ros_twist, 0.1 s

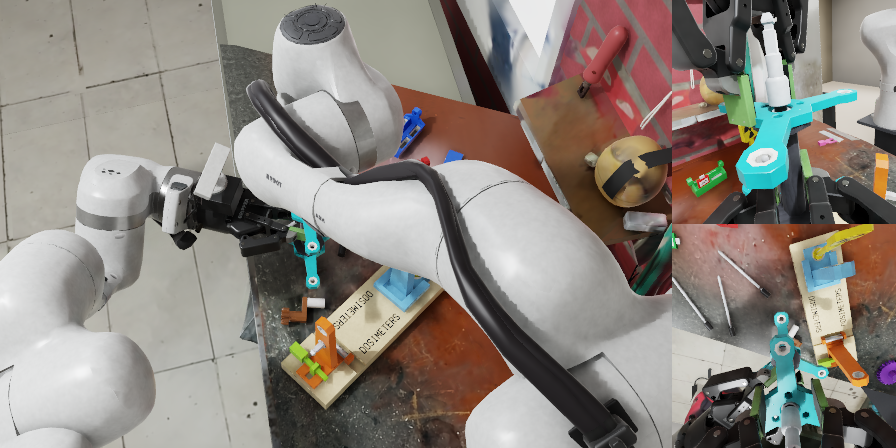R 587 -60 280, 1 1 -100, -92 -39 -1, 47. L 581 -45 219, -50 -87 0, -87 50 0, 23. Camera 2 62 1208, 50 -13 -86, -25 -97 0

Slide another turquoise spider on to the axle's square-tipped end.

right_twist: {linear: {x: -0.003, y: 0.002, z: -0.002}, angular: {x: 0.00, y: 0.00, z: 0.00}}
right_gripper: {position: 0.007}
left_twist: {linear: {x: 0.001, y: 0.001, z: -0.003}, angular: {x: 0.00, y: 0.00, z: 0.00}}
left_gripper: {position: 0.000}
